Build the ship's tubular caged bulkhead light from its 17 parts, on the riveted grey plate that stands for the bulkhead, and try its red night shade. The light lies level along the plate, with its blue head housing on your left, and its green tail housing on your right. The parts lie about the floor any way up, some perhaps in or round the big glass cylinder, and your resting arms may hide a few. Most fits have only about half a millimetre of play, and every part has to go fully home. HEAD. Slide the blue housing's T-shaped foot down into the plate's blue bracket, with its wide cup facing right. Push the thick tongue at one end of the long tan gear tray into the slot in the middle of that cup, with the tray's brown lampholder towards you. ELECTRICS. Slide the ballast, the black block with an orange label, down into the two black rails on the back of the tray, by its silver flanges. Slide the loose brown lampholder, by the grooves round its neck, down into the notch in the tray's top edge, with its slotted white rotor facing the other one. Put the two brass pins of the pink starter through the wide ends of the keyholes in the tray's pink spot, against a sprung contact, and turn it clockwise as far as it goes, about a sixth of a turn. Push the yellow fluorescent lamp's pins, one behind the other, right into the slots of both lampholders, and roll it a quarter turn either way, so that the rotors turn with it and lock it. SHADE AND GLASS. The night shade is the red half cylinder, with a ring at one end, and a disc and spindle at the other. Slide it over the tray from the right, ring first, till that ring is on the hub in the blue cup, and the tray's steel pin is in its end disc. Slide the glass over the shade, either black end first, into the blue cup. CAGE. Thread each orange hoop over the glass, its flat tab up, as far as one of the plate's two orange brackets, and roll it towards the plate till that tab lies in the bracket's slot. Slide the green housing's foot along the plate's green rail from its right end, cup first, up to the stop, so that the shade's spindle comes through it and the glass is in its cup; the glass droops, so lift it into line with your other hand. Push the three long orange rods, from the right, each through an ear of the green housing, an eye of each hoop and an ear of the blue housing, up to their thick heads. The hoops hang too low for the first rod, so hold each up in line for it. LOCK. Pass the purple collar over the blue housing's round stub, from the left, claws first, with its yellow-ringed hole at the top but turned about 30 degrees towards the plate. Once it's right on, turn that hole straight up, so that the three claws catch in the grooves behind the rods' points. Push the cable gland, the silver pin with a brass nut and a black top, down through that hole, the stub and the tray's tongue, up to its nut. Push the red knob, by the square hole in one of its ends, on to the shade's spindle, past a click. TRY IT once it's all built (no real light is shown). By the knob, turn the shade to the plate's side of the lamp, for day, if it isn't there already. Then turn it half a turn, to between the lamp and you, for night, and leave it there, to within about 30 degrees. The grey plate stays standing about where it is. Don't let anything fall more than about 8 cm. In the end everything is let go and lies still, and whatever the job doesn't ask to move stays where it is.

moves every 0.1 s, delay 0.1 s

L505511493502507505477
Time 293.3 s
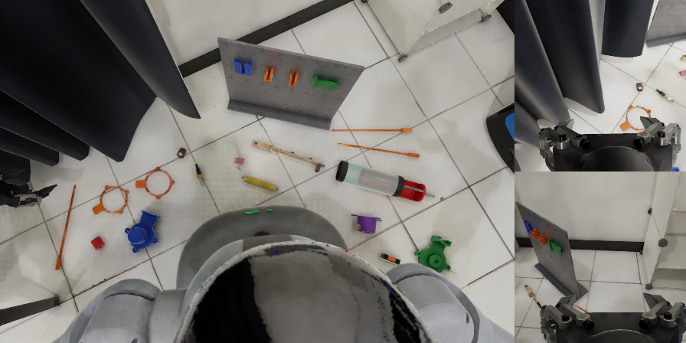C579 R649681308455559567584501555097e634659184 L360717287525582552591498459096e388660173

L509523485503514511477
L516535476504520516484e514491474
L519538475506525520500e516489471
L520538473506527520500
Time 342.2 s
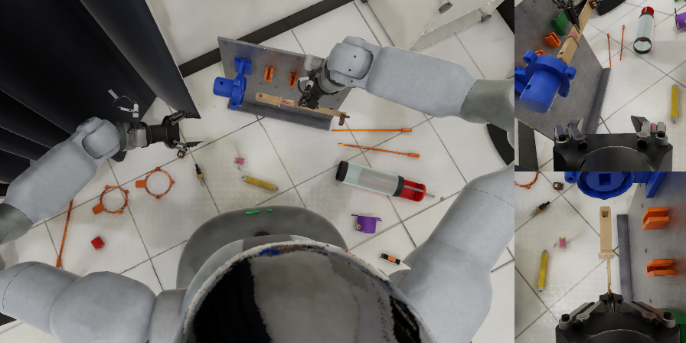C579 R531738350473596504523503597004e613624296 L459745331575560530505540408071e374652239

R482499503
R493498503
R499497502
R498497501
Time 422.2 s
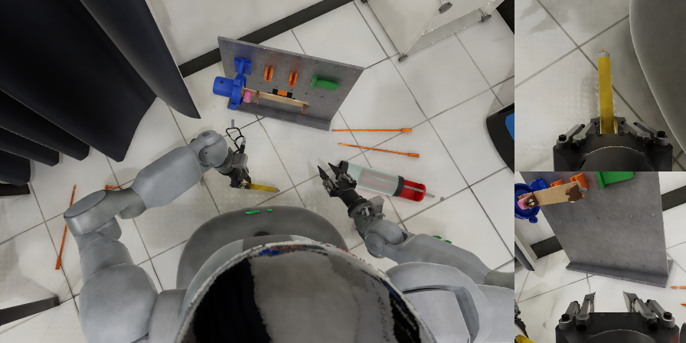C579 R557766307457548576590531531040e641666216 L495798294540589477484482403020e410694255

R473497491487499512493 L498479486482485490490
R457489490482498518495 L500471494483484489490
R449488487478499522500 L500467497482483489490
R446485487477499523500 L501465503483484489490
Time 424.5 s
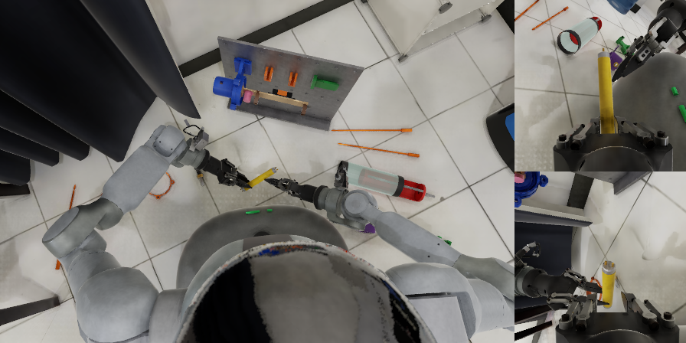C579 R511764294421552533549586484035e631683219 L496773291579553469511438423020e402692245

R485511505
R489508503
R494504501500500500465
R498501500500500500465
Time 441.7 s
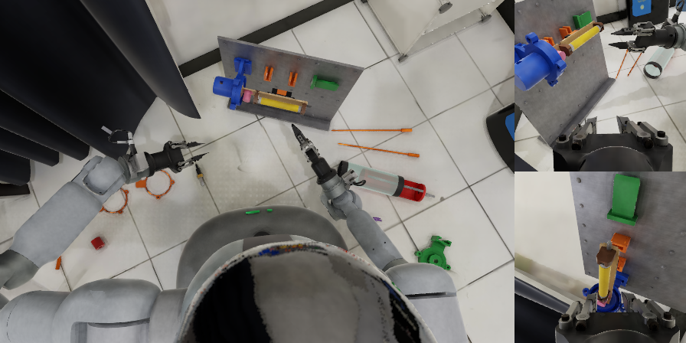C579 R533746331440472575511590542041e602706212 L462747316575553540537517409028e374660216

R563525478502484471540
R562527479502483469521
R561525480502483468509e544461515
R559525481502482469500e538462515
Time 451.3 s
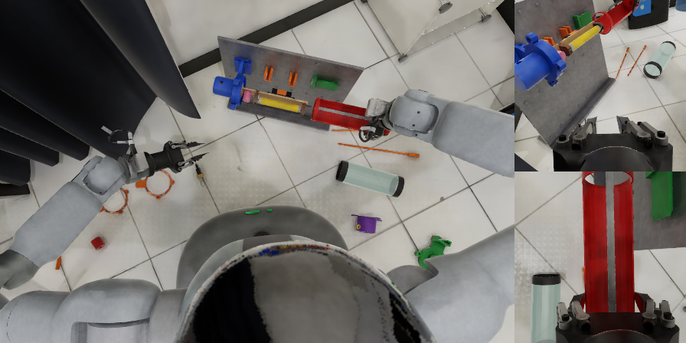C579 R584741336497597525522476595069e638616267 L462747316575553540537517409028e374660216

R500499502
R500499502
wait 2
R499500502501500501490
R497501503
R497502503502501501490
R496502502e495491507
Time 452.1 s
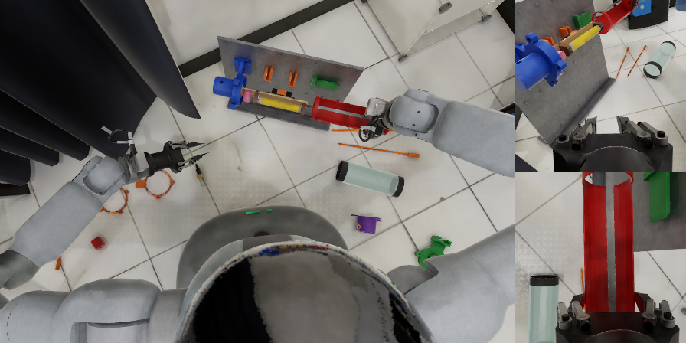C579 R584741338497596527522475594069e638615268 L462747316575553540537517409028e374660216

R493502501e491486512
R492501501
R490501501
R490501502e489488514
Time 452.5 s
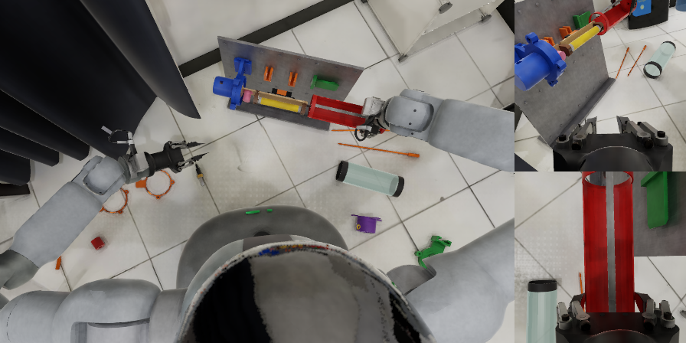C579 R581741339496596528523474594069e635612272 L462747316575553540537517409028e374660216

R489501502e486484516
R491500502
R491501501
R490500502e486488513
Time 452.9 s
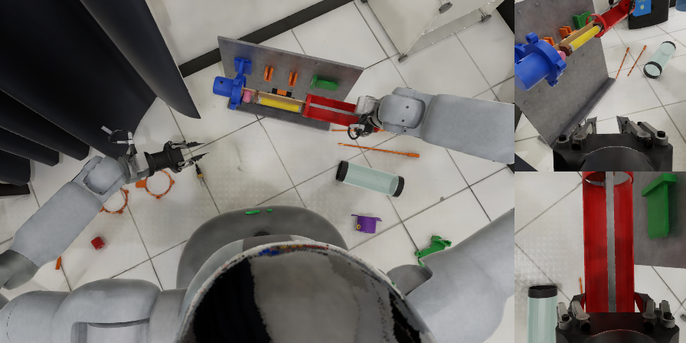C579 R577741339496596528523474594069e630609277 L462747316575553540537517409028e374660216

R485500503e481485519
R482500505
R474500507
R468500508e474494525
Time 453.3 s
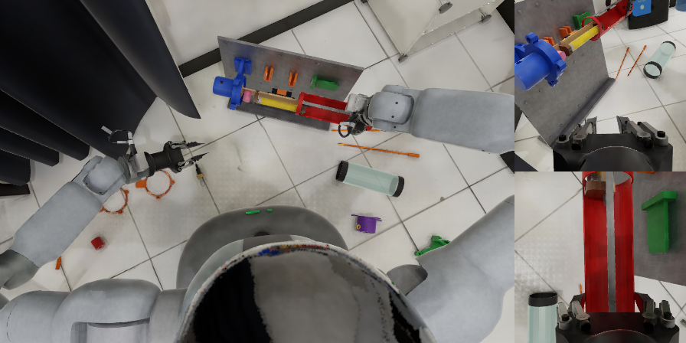C579 R571741341496596527523474594069e623605283 L462747316575553540537517409028e374660216

R464499510e469491527
R466500510
R465500510
R464499510e469495522
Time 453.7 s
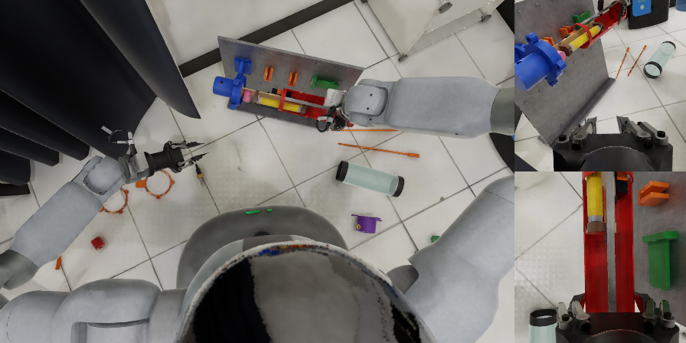C579 R558741344496596527523474594069e613604292 L462747316575553540537517409028e374660216

R470499508e468490519
R478499507
R488501504
R490501503e479489508
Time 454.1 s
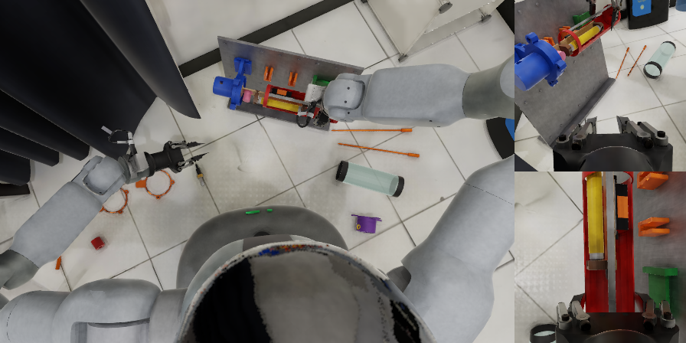C579 R547741347496596528523474594069e602602298 L462747316575553540537517409028e374660216

R495501500e482488505
hold
R502501500
hold
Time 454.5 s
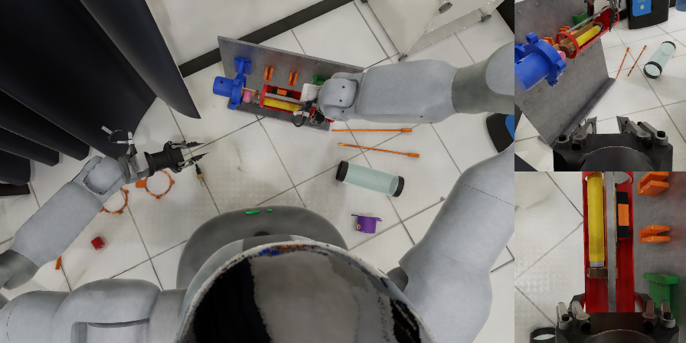C579 R545741347496596528522474594069e598600300 L462747316575553540537517409028e374660216

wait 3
R498501500501500501490
R497501500
R494502498e482490505
R491501500e474487506
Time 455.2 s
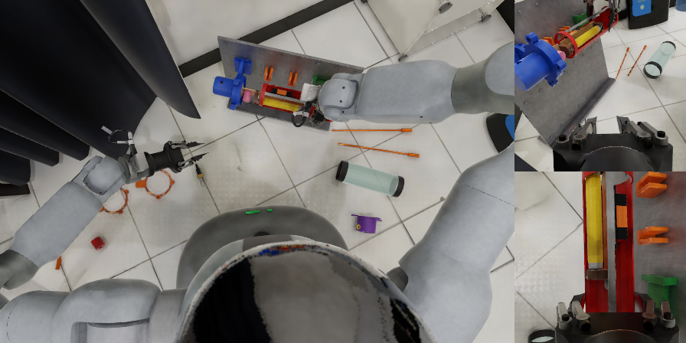C579 R544741347495596528523474594069e596599300 L462747316575553540537517409028e374660216

R488499505
R484500506
R480500505e474495507
R479499505e472493507
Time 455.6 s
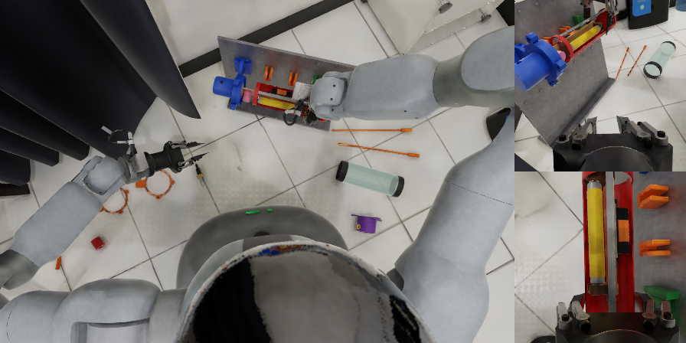C579 R539741348495596528524474594069e588597302 L462747316575553540537517409028e374660216

R483499506
R485499506
R489500503
R493500501
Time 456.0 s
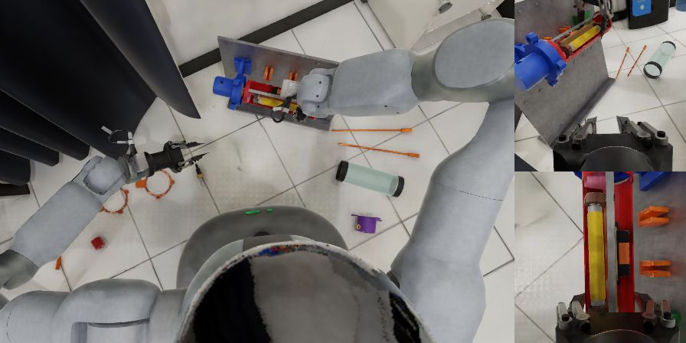C579 R532741350495596528523473594069e580596304 L462747316575553540537517409028e374660216

R497501500e492497501
R498500500e493497500
hold
hold
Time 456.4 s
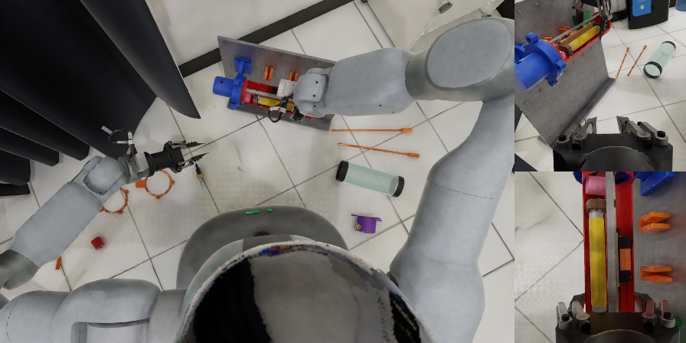C579 R531741350495596528523473594069e578595304 L462747316575553540537517409028e374660216

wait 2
R499500500
R499501500500499501490
R497501501
R498501501
R497501500
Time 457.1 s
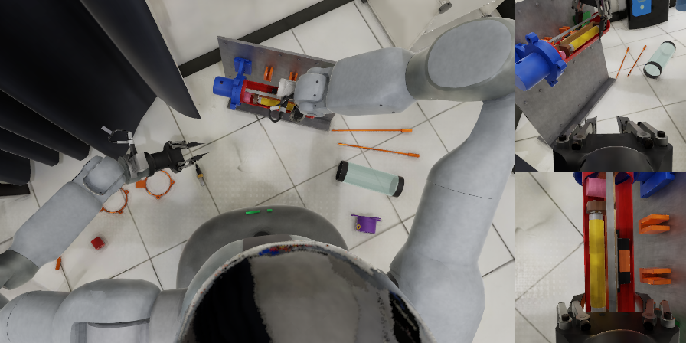C579 R530741350494596528522473594069e578595304 L462747316575553540537517409029e374660216

R496501499
R496501499
R496500500e493499501
R496501500e493499501
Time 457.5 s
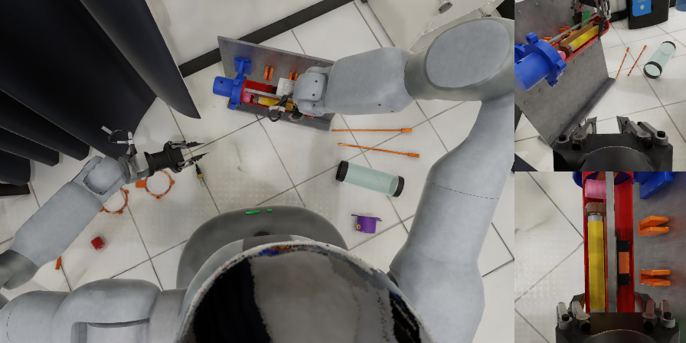C579 R530741350494596528522474594069e577595305 L462747316575553540537517409029e374660216

R497500501
R497500501
R496500501
R494500501
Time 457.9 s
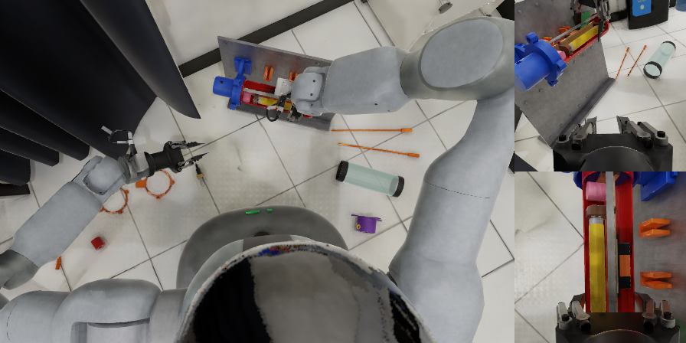C579 R529741351494596528522474594069e575595305 L462747316575553540537517409029e374660216

R491499501
R493499501
R495499502
R497500501
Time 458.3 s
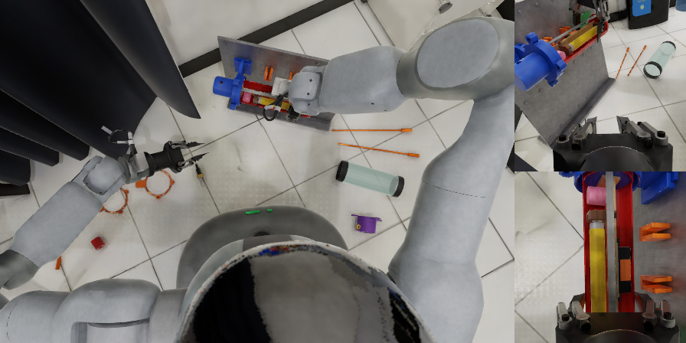C579 R527741351494596528522474594069e575595305 L462747316575553540537517409029e374660216

R497500501
R497500501
R497500501
R498500501
R498500501
R498500501
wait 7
R498499501500500500516
R498499501500500500516
R498500500500500500514
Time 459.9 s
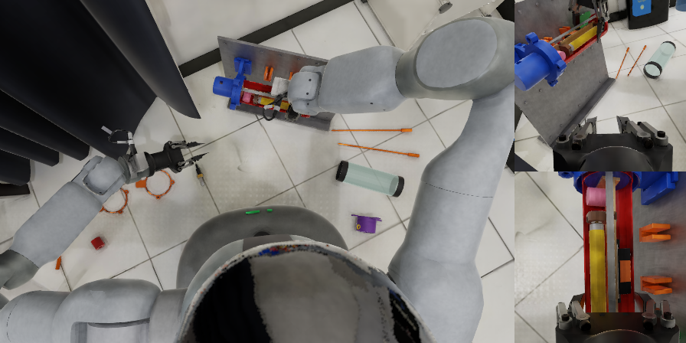C579 R526741351494596528522474594075e574595305 L462747316575553540537517409029e374660216

R503502497499500499505
R503502497
R503501497
R502501498
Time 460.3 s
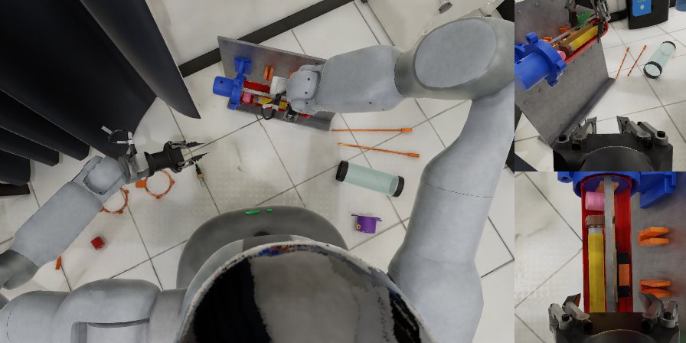C579 R526740351494596528522474594084e574595305 L462747316575553540537517409029e374660216

R502489495
R502476492
R504461487
R505455481
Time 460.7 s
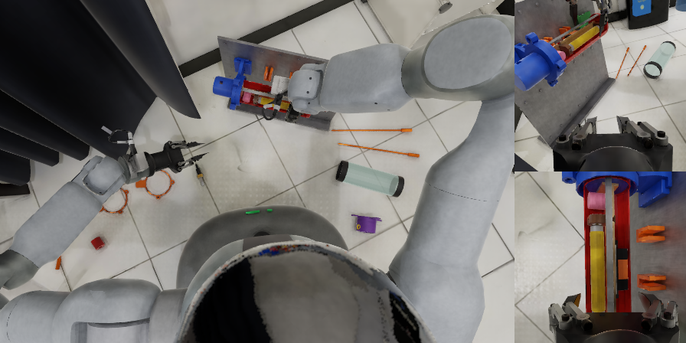C579 R527734349495596528522474594084e576590302 L462747316575553540537517409029e374660216

R521471471496499498512
R537491462492498496512
R545508463492499496509e509487487
R543515468493500498500e506493493
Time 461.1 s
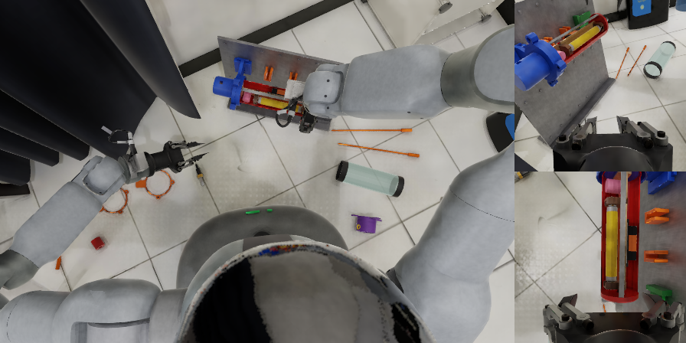C579 R537725337498598522519479596094e582580294 L462747316575553540537517409029e374660216

R545523468493500498500
R546527468493500498500
R547533466493501499500
R546535467493501500500
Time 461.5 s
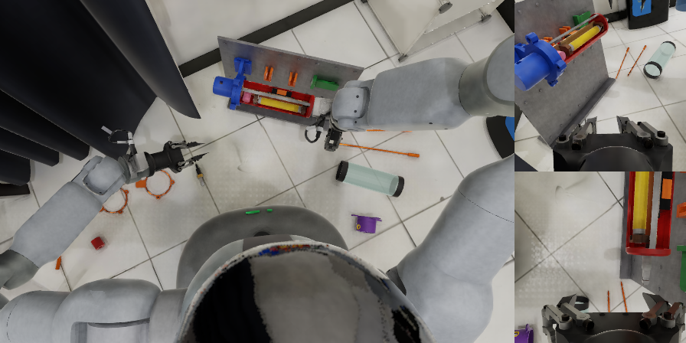C579 R557736324501599512517489598095e588582294 L462747316575553540537517409029e374660216

R547538467494501501500
R547539469495502502500
R548541471495503502500
R547542475496503503500
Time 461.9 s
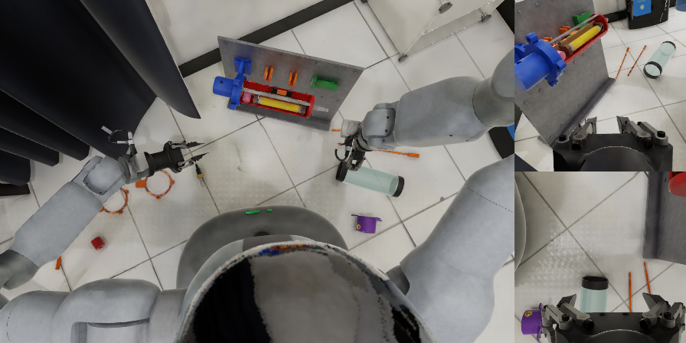C579 R576752313498600504518497598095e599592295 L462747316575553540537517409029e374660216

R547544478497503504500e541539493
R547545479498503504500e546543487
R545547483499505507500
R544548486500505509500
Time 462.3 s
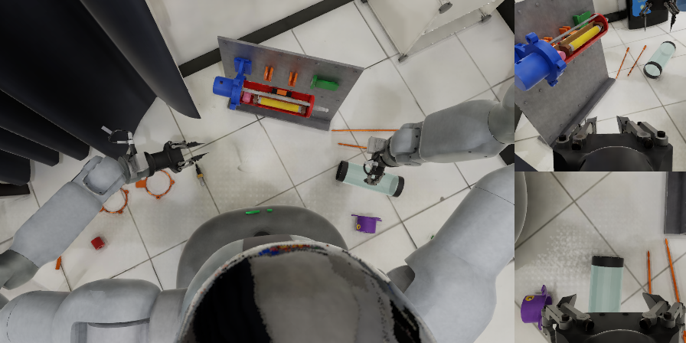C579 R591768306492600500519501598095e611606294 L462747316575553540537517409029e374660216

R543546491502506509500e539547475
R538542494503506509500e537546471
R527532500504506509500
R522525503503504507500
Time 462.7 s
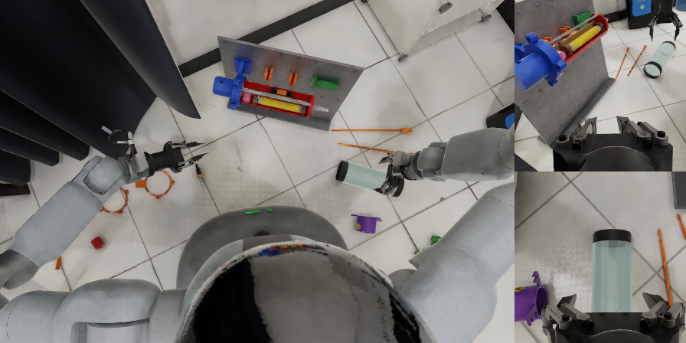C579 R607788301476597503526503597095e625625287 L462747316575553540537517409029e374660216

R512513504502502503500
R506504504
R499499504
hold
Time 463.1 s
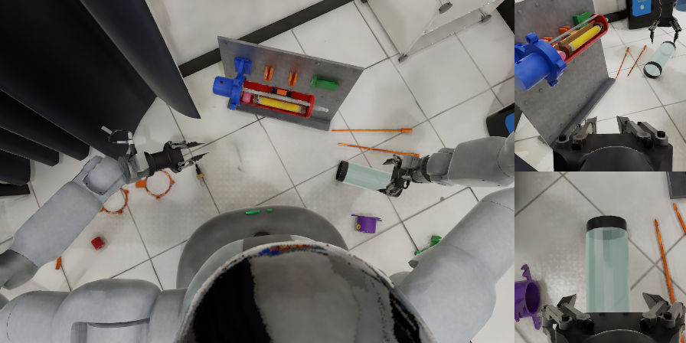C579 R610791302473596505527503596095e627631285 L462747316575553540537517409029e374660216

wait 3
R496512503
R492524503
R489530503
R488531506
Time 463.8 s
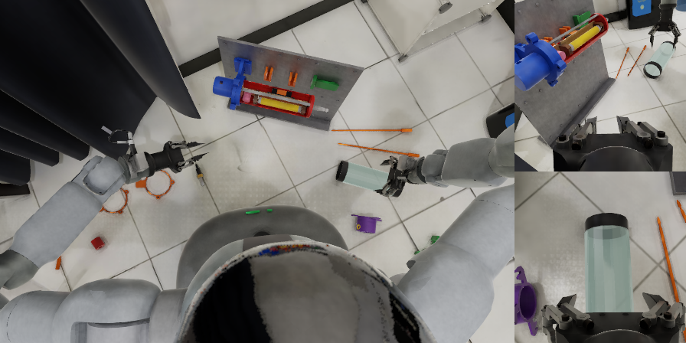C579 R608797302474596505528503596095e625636286 L462747316575553540537517409029e374660216

R491526506
R493520504e495521500
R495514504e498515498
R496510502
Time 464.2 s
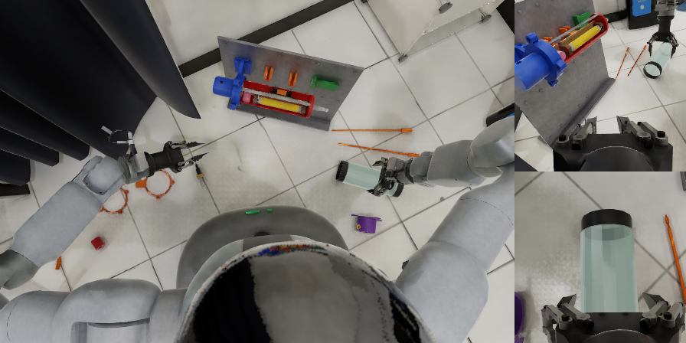C579 R605807304473596505528502596095e621646288 L462747316575553540537517409029e374660216

R499506501500500500460
R498502500500500501460
R498501500500500501460
R499501500500500500460
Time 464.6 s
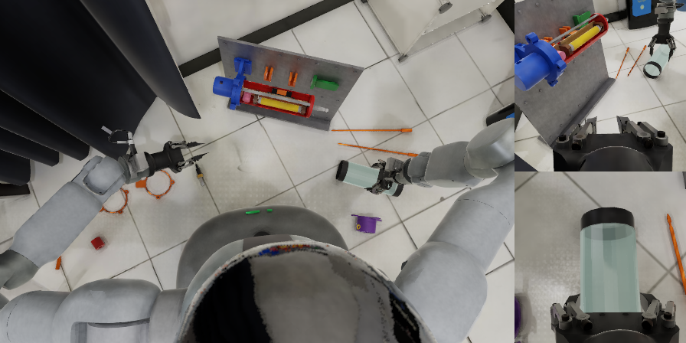C579 R605809304473596505528502596080e621648288 L462747316575553540537517409029e374660216

R499501500500500500460
R499501500500500500460
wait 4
R499489500
R499477500
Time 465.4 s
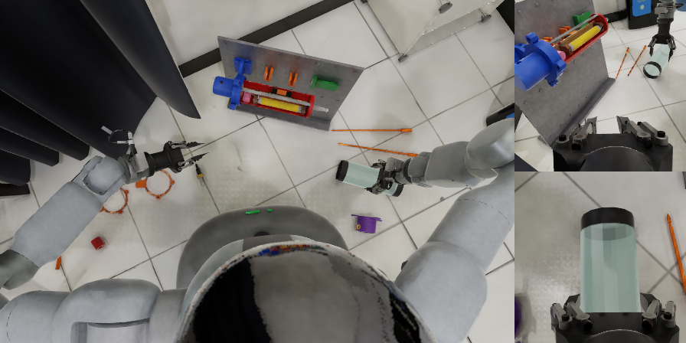C579 R605808304473596505528502596080e622646288 L462747316575553540537517409029e374660216

R499459504502500500490
R498449504502500499490
R491444512505500499490e524452475
R486445519508499499490e523457470
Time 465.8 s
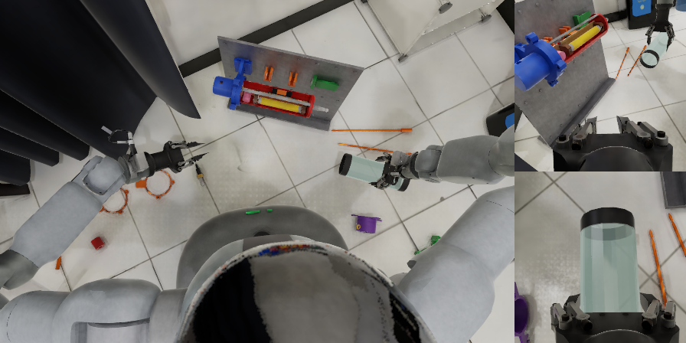C579 R604791308475596509527498596080e627631284 L462747316575553540537517409029e374660216

R484445525510500499490
R485446527510499498490
R486447526510499498490
R488447527510499497490e514475466
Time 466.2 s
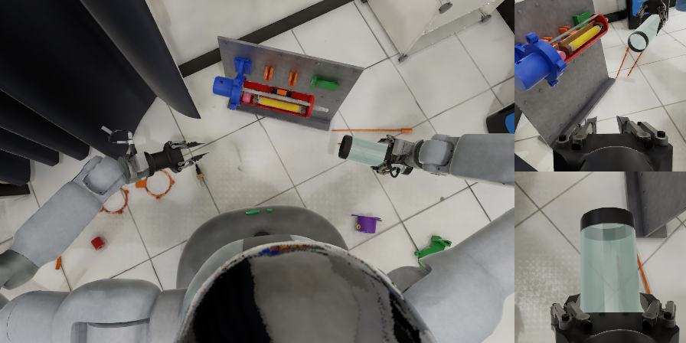C579 R597765321478594524525481595080e635614272 L462747316575553540537517409029e374660216

R489447527509498497490e514480464
R487446529510499499490
R479451529509499499490
R470458527508499498490
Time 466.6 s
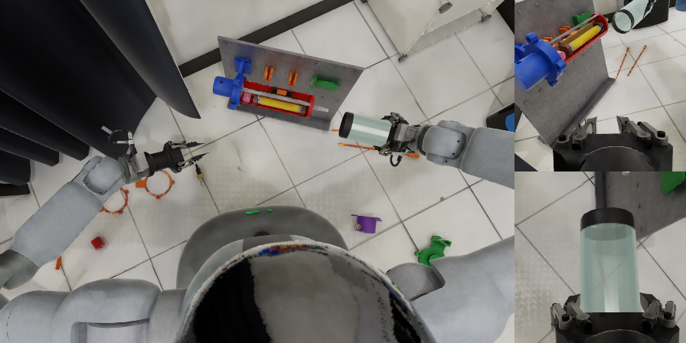C579 R593747331481592535523469592080e638606263 L462747316575553540537517409029e374660216

R458475522505499499490e493497512
R451488519e489503526
R458497512
R467496512
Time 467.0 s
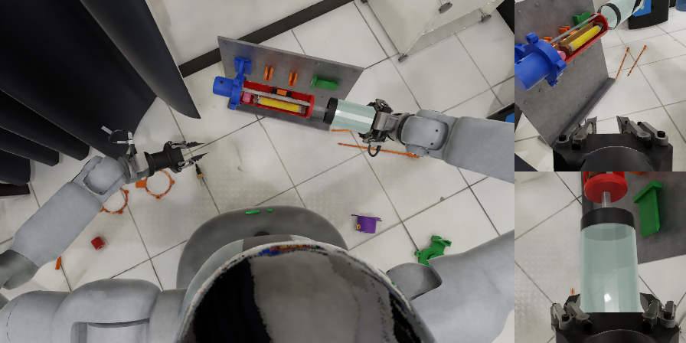C579 R578739338482590540523464590080e635605267 L462747316575553540537517409029e374660216

R483498506
R492498502
hold
R499499501
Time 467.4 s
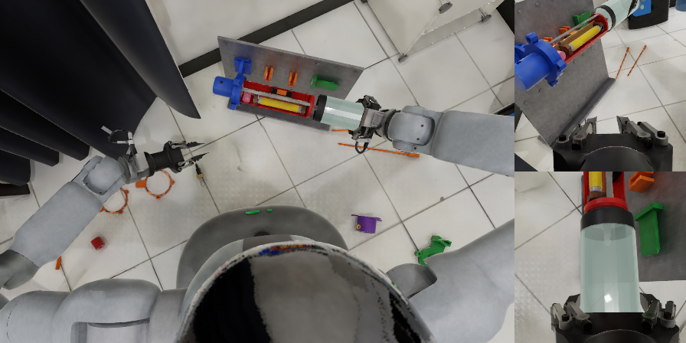C579 R572738340482590541522464590080e632605272 L462747316575553540537517409029e374660216

R499499502
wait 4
R499503501500499501490
R498505502
R499506502501499501490
R498506503
R497504502
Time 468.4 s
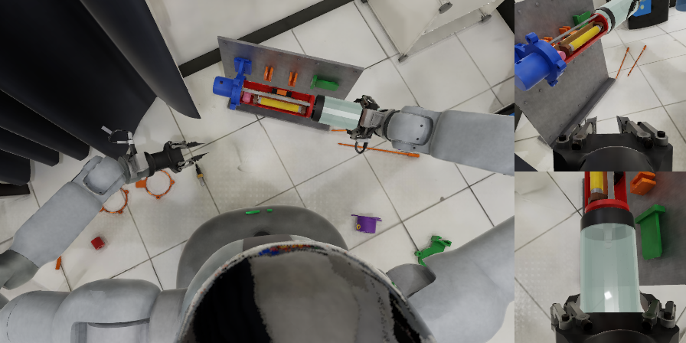C579 R571740340480589541522464591080e632606273 L462747316575553540537517409029e374660216

R495501503
R493499503
R494499502
R494499502e493495508
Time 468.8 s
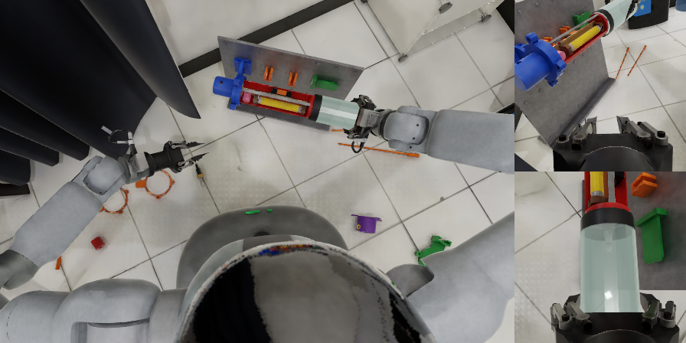C579 R569741341479589541522463590080e631607275 L462747316575553540537517409029e374660216

R494500502e492495508
R493500501
R492500501
R485500503
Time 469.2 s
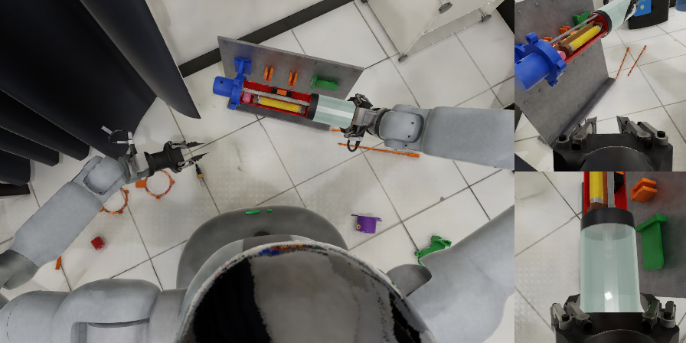C579 R566740342480589541522463590080e628606278 L462747316575553540537517409029e374660216

R480499505
R471499507
R466498510
R462498511
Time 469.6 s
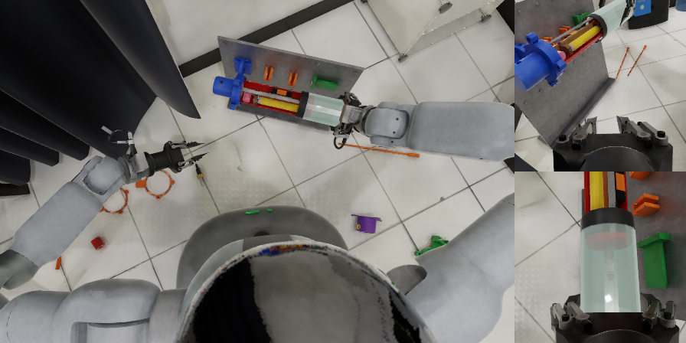C579 R558741343480589541522464590080e623607284 L462747316575553540537517409029e374660216

R463497512e472498526
R463498510e470497526
R463498510
R463499510
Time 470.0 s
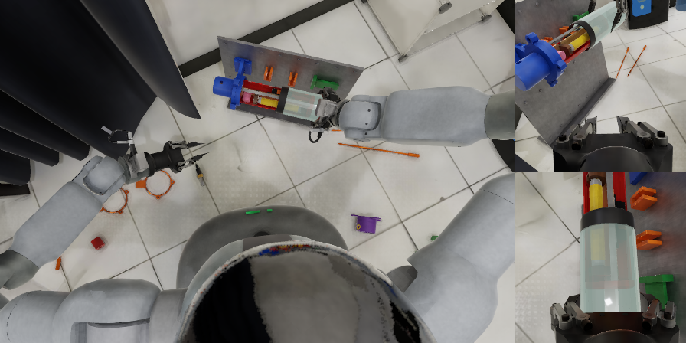C579 R543740347480589541522464590080e612607293 L462747316575553540537517409029e374660216

R463498511
R463498511e465497520
R463498511e462494520
R470498510
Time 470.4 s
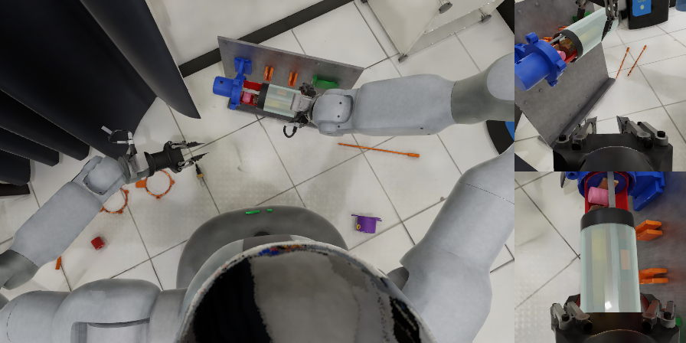C579 R528740350480589541523464591080e601608301 L462747316575553540537517409029e374660216

R477498508
R487500505
R492499503e479489505
R497500502e483488503
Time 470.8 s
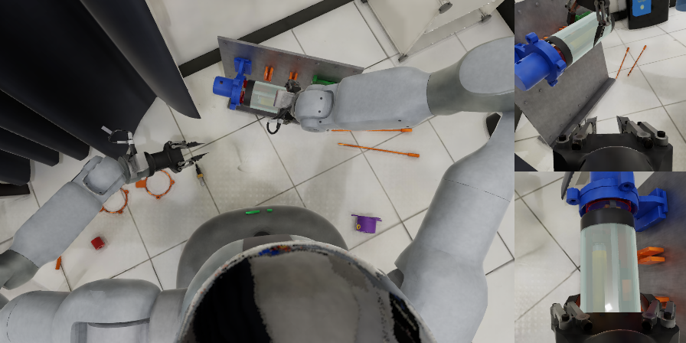C579 R519740352479589541522464591080e593608304 L462747316575553540537517409029e374660216

R501500502
R504501501
R503500501
R502500501
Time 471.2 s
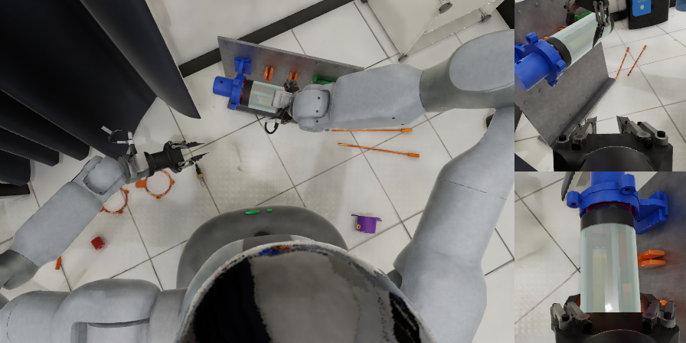C579 R519740352479589541522464591080e589605305 L462747316575553540537517409029e374660216

R502499501
R501499501
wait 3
R499499501501500500490
R499499502
R497500500
R496500500e488493502
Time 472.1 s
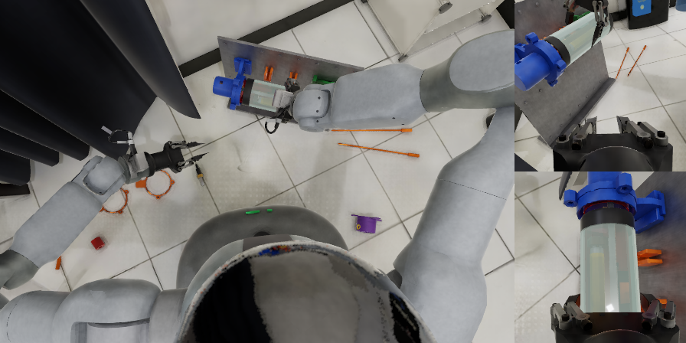C579 R519739352480589542522462590080e589605305 L462747316575553540537517409029e374660216

R496500501e488493502
hold
hold
hold
